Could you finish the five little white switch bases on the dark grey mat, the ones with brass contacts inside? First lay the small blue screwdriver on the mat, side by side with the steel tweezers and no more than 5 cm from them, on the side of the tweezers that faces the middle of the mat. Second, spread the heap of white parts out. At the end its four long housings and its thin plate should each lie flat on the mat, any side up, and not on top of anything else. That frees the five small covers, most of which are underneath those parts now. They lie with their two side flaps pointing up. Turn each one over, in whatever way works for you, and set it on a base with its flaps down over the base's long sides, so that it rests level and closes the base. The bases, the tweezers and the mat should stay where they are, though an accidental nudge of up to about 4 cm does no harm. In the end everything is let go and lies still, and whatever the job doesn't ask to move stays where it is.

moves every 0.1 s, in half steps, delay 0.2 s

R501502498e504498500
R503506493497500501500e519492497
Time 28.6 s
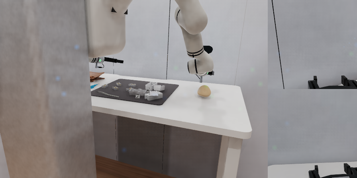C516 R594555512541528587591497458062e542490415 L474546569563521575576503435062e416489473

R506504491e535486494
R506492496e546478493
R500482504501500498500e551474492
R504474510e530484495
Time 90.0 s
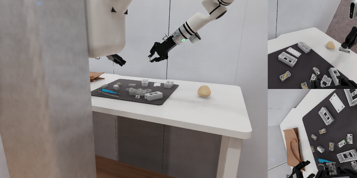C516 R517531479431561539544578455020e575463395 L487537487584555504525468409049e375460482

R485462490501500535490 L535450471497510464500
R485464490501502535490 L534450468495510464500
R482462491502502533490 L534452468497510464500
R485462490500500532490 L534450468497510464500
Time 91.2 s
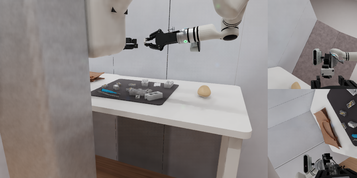C516 R511512474411517542497590457020e568476394 L502513474599499489489457410049e387474481

L521492496499500497500
L542484493
L542488493
L533494494
L520500497e503518486
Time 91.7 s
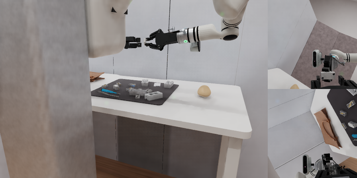C516 R512512474411517542497590457020e568476394 L508511473599498488489457410049e389475481

L513500499e496518483
L504504501500498500480
L502504501497500501480
L500502500499500502487
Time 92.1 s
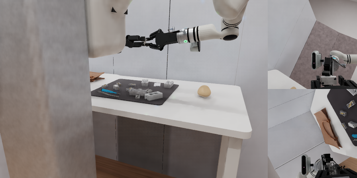C516 R512512474411517542497590457020e568476394 L511511473599497488488457410045e390477480

L500502500500500500493
R500500500502500501514 L498502499500500500493
R500500500502500501512 L499502497500500500494
R519496490500498500508 L478502502e479502487
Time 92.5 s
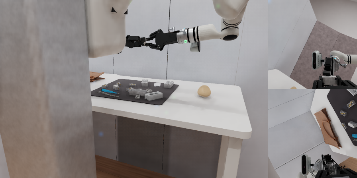C516 R512512474411517542497590457021e568476394 L511511473599498488488457411036e390478480

R540492481 L455502504e465494486
R524524484500498483500 L464524526499490514490
R494556487503494467500 L480546539493482527490
R481568484504492467495 L486554546493482527504
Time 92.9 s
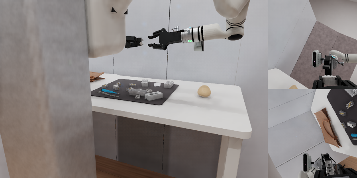C516 R515512472411518541499590457031e568476394 L506512474599500489490456411036e386477478

R483566484505494472495 L486556546495486524500
R483568484502494473500 L488556547496486522500
R488538493501496486500 L493530527497492512500
R488538493501498486500 L493530527497492512490
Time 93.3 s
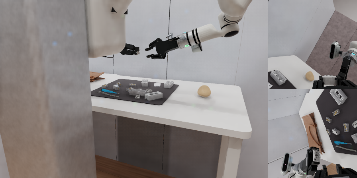C516 R512525469415537538521589460026e569475390 L503524483598518500509452413036e382474478

R483558489503496477500 L491548539497490518504
R478566485503494475500 L490556548496488522500
R488538493501496486500 L494532530499492513490
R490532494501496486500 L494532530499492513490
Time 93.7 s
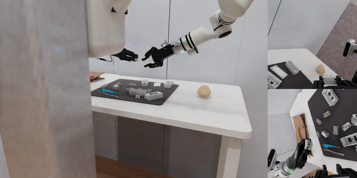C516 R509536467420548536535586462026e569476388 L501533490595530506521452415036e382474478

R488544493503496477500 L493548540494488519504
R485548490503494475500 L490556548496486522500
R493528495503496486500 L498528527497492512500
R497524497503496482500 L496530526496490516500e512500507
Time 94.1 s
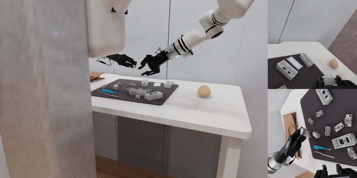C516 R506545466426558534547580464026e568477387 L499542497590542513534453418036e384474479

R493536495502494468500 L493544538495486524490
R494522498505492476500 L496534526493488517490
R499516504509492473500 L498526521494488519504
R500530496504492463500 L492534525493482529500
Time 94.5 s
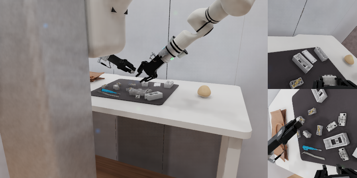C516 R504551464435569532560572466026e569475389 L497550504582554518546456423036e386476479

R494522500509486461500 L496530520492480531490
R497520507511488461500 L497528514492480531504
R493522501507486460500 L499524514492482531500
R487520499507486462500 L503520514494482532500
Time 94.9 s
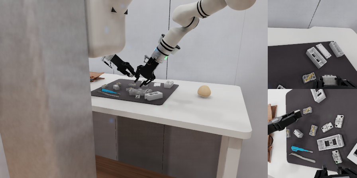C516 R504557463453582532577556470026e571472394 L495557510565571525564465432036e391484474

R487510501504490478500 L505510509497490518490e549510502
R489506500504492480500 L509508506498492516490e551506503
R500510500503494471500 L496516511495486524504
R489504500503492477500 L506508507497492518500
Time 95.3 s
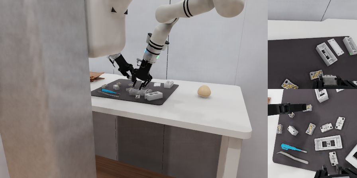C516 R503561463470590532590538477026e566476401 L494561512548583528577476441036e403486475

R488504502503490475500 L506506507496488520500
R497510501503490467500 L498510506493482529490
R490508503504490463500 L506506500494484530490
R488506504507490462500 L510506497495486528504
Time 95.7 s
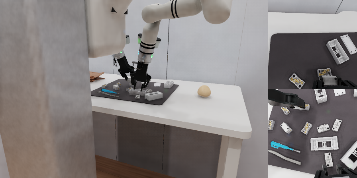C516 R503563462491594532597516482026e558481409 L492564514526592528587490453036e418484478

R486502503504492480500 L508508497496494516500
R488498504 L510506497499500504490
R503500503 L502506501
L503502499501500498504e501492507
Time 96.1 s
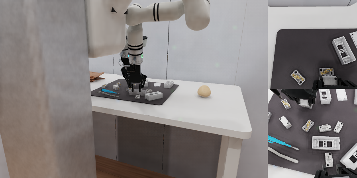C516 R502564462504594534599501487026e549485416 L493566514513595527591500458036e431480479

Le499492508
hold
L504498501500500500490
L504498500500500500504
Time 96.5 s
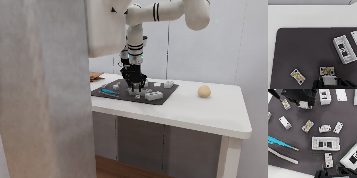C516 R502564462504594534599500487026e549485416 L493567514513595527591500458036e431479479

hold
L500500500500500500490
hold
L500500500500500500504
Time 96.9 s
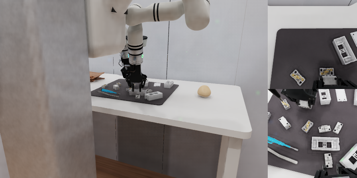C516 R502564462505594534599500487026e549485416 L493566514513595527591500458036e431479479

hold
hold
R502516512 L501508507499500502500
R502534522 L506514513497500503490
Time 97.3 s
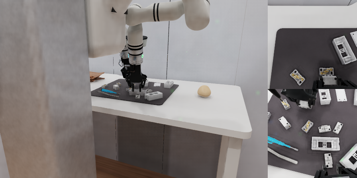C516 R502564462505594534599500487026e549485416 L494566514513595527591500458036e431479479

R501534520 L507512509
R499526514 L508508507500500500504
R499522513 L507506505
R499520513 L507504505e508488507
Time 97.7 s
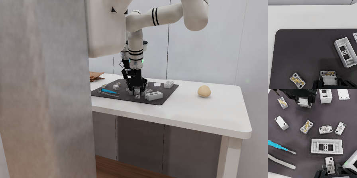C516 R503570466505594534599500487026e548485417 L494568516512596526591501458036e434477479

R499512508500500500483 L505502504e505486509
R499506504500500500483 L502498512
R497502501500498500490 L501500509
R497502501500498500490e503492510 L501500507
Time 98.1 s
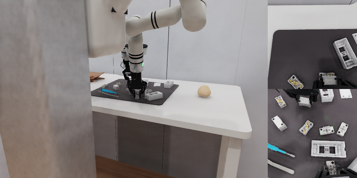C516 R503573468505594534599499487020e547485417 L495569517512596526591500458036e436476480

R497502501500500500490e503492510 L502500505
L505502504
R497478501 L504502501498500499490
R498454499 L504502500
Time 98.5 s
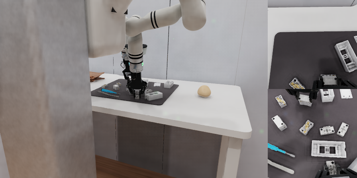C516 R503573468506594534599499487020e547484419 L495569519511596527591501458036e437475480

R500452506497506512490 L504500501500498500509
R499464508491510522490 L502500501e503488508
R504468510488512523490 L502500501500500500514e501488509
R503466510488514525490 L500498506500502500514
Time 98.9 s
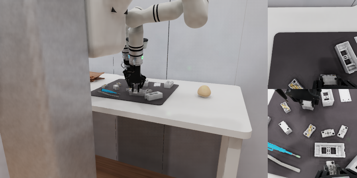C516 R501566468500595531599506484020e550482419 L496570519512596526591500458036e438474480

R502466512490514526490 L499486502500500500509
R504468510488514523490 L500472500
R507478505491512518490 L495472496
R505486504496508511490 L492478493
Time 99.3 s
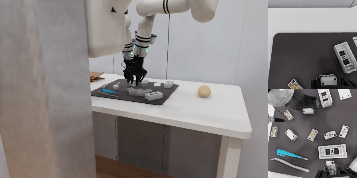C516 R499558470483596524594523474020e556477418 L496568519512596526591500458049e438473481

R504492501497504507490e513486501 L489484489
R503494503498504506490e510488502 L490488492
R504492506499504504490 L492490493
R502492505498502506490 L491490494e488488513
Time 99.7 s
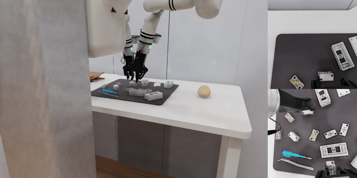C516 R499555471476595521590530469020e560475417 L496563517512596526591500458049e435471484

R503492503498502506490 L491490494e488488513
R505494504499504504490 L495486496
R504496501 L497492497
R502500501
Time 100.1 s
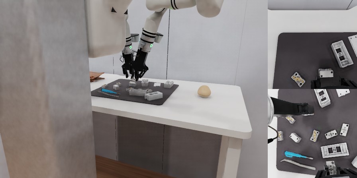C516 R499554471473594520589532467020e560473417 L495561516512596526591500458049e433470485

L495502502
L496502500
L496502500
hold
hold
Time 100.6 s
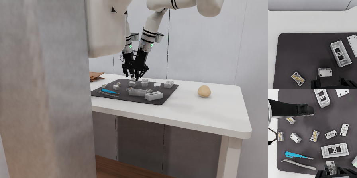C516 R499553472472594520588533466020e561473417 L495560515512596526591500458049e432471485

hold
R513496499 L500516500511498494507
R525492497 L502534501522498489507
R531490497 L505542498514502493505
R531490497 L511538504506502496500
R529492497 L509530514
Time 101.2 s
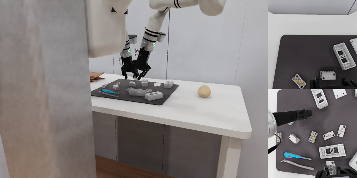C516 R502552471472594520588533466020e563472416 L494564517515592535592500460055e430474484

R527492496 L509526510
R522492498 L510520508
R520494499 L510516506
R516494498 L508508501
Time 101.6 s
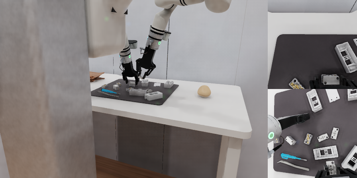C516 R508551471473594520588533466020e566470413 L495571520516591537591501460055e432476481

R513496499 L507502499
R511496500 L507500499501500498491
R509496499 L507498499501500498491e506488507
R512496498 L505498498501500498490e505486509
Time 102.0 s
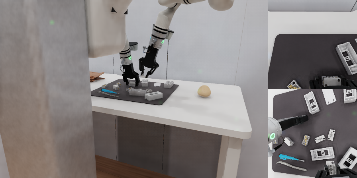C516 R511550470473594520588533466020e567469412 L496572520516591537592500460053e433476480

R512496498 L506494502501502498494
R506498500 L502500501500500500493
L500502500500498500495
L501500498500500500492
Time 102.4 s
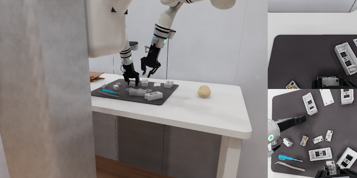C516 R513549470473594520588533466020e568468411 L496572520517591538591500459043e434475481

L501500498500500500494
hold
hold
L500500500500500500507
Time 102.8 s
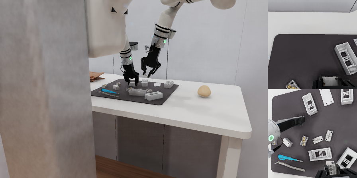C516 R513549470473594520588533466020e568468411 L497572520517591537592500460037e434475481

L500500500500500500507
L500494500500500500517e503486510
L500488500500500500514e499482513
L503468503500502500508
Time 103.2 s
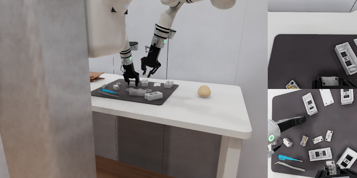C516 R513549470473594520588533466020e568468411 L496572520516591537592500460045e434475482

L499460502
L500470504
L497478497
L496480490
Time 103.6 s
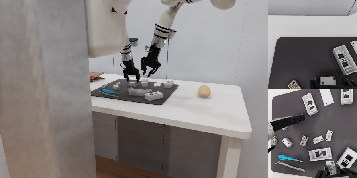C516 R513549470473594520588533466020e568468411 L497567520517591537591500459055e433471485

L496482490
L495484491
L494486493
L496488494
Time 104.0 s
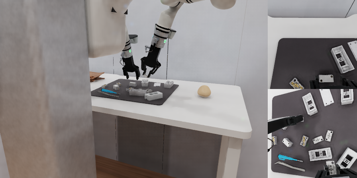C516 R513549470473594520588533466020e568468411 L496563518517591537591500459055e432469486

L496488494
L496490494
L496494499
hold
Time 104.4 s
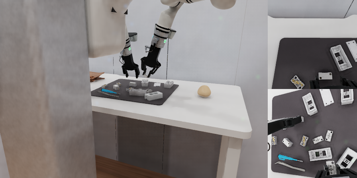C516 R513549470473594520588533466020e568468411 L495560517517591537591500459055e431468487

hold
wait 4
R494488504516498504490 L496484490489500489500
R486476507529496507490 L492468477478500478500
R486474503533496509490 L484462481475498475500
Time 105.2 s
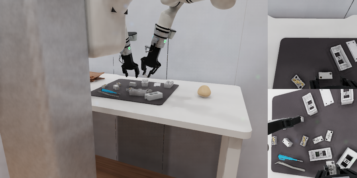C516 R512548471472593522588534467020e569468409 L495559516518592535591498459055e428468488

R487474506535496510490 L484464481475498475500
R487474506535496510490 L487462480475498475500
R488474504535496510490 L487462480474496474500
R487474501535496510490 L485462479474496474500
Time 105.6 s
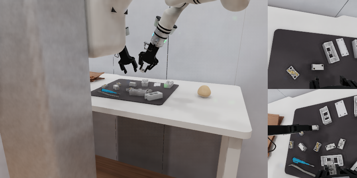C516 R508541474464581546586548484020e571472393 L493551510537592517588472462055e410465492

R488476502534498512490 L484464481473496476500
R488474504534498512490 L485464479473498476500
R489476506533498509490 L486462481475496475500
R489474506533498509490 L484464481474494474500
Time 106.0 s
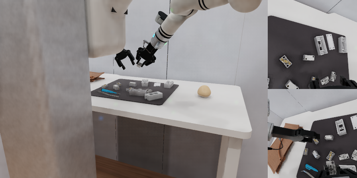C516 R505536475457565562583555500020e570474379 L491543505551586501582452468055e398465491

R491472507534496512490 L487464480473496476500
R492472510535496510490e512484507 L487466480473496476500
R496468516536498506490e504500512 L487466478473496476500
R485466511538496509490 L486466477471496475500
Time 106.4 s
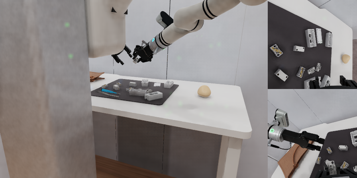C516 R501530476450544574579559517020e569473374 L489535500566574487571433479055e388467486

R484468513537496510490 L486464475471498475500
R482466512537494510490 L486464475471498475500
R480466512537494510490 L489464474473498476500
R478466511537494510490 L490464477473498476500
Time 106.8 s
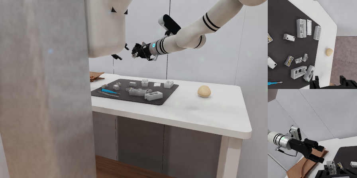C516 R499524478446520582575557535020e569475378 L487527495578557475558418494055e383472480

R475468507537492510490 L491462475471498475500
R475468507537492510490e449552531 L490462477471498475500
R475468509537494510490e441554535 L490462477474498474500
R472470506536494512490 L490462477474498474500e501516486
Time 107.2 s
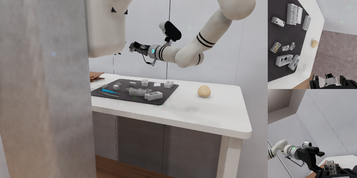C516 R496517480442494581569549553020e562483385 L484518490587536466542410511055e382477475

R472468506536492512490 L489462474471498475500e504514489
R479480504521494506490 L493480486482500486500
R482492501507498503490 L500498496495500496500
R494498500
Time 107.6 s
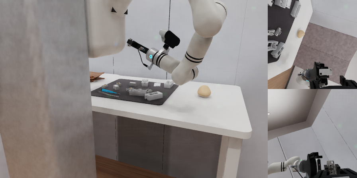C516 R493511482440471575564539566020e551492393 L482511485592515462526408528055e382480472

R496500500
hold
hold
hold
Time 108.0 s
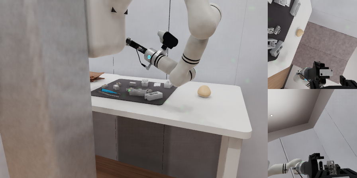C516 R492511482440469574564538567020e549493395 L482510485592513462525408529055e383481472

L522504498
L546508497
L545506490
L530504488
L518502492
L513500494
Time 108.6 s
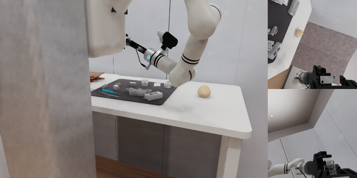C516 R492511482440469574564538567020e549493395 L489512484592513463525408529055e386483473

L506500496500500500473
L503500497500502500473
L500502500500500500484
L500500500500500500494
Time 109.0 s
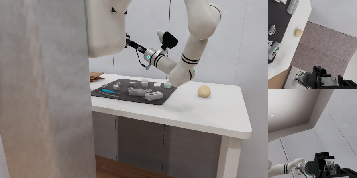C516 R492511482440469574564538567020e549493395 L491512483592513462525408529040e387483473

R501500498500500500514 L500500500500500500494
R501500498500500500512 L500500500500500500494
R514508482500500500508 L479498509500500500504
R527514465 L459494516
